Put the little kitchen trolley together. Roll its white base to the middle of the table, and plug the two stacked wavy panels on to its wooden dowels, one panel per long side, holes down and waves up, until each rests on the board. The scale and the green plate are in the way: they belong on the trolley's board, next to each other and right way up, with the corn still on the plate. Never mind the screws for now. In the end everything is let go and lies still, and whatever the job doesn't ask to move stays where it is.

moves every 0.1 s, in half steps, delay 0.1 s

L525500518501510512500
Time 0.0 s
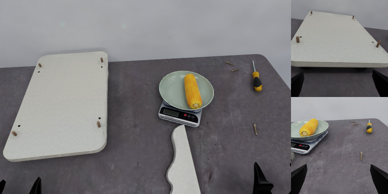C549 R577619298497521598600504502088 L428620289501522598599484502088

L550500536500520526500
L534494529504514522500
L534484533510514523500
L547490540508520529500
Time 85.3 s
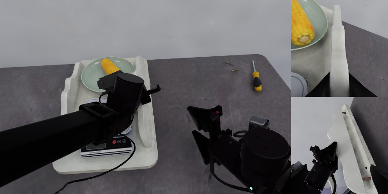C549 R527603319453526584527595486088 L494616358517549585590456507018

L510508497
L510508497498502504490
L510506499497502508490
L510506497497502514490
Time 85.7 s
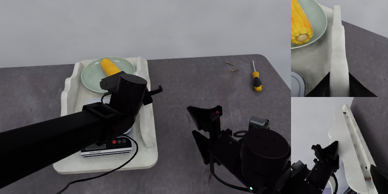C549 R527603319453526584527595486088 L496617358516549585590458508018

L510506497497502520490
L512506497496502526490
L514506495496502532490
L516506495496502534490
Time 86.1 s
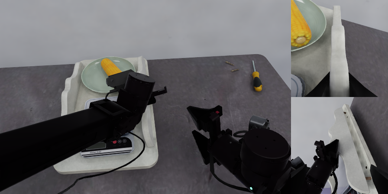C549 R527603319453526584527595486088 L497617358510551585595469508018

L516504497494502534490
L514504497494502528490
L514502495496502526490
L514502495496502528490
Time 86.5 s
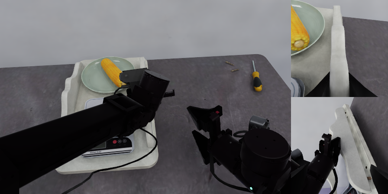C549 R527603319453526584527595486088 L500617359500554584599488508018

L512502495496502522490
L508502495497502512490
L506502496
L504502496
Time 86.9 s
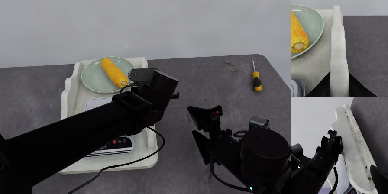C549 R527603319453526584527595486088 L501617358494554584600498508018

L504502496
L504502496
L504502496
L504502496
L504502496
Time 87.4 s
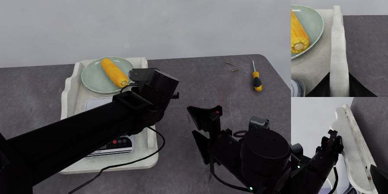C549 R527603319453526584527595486088 L501617359494554584600499508018

L502502496
hold
L500508498
L500514498502500500490
L500516498
L500516498
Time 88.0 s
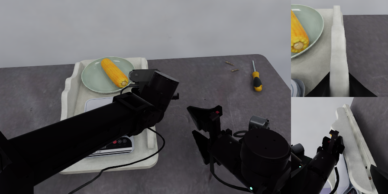C549 R527603319453526584527595486088 L501618358494554584600499507018

L500514500504500500490
L498514500
L498508500
L500504500
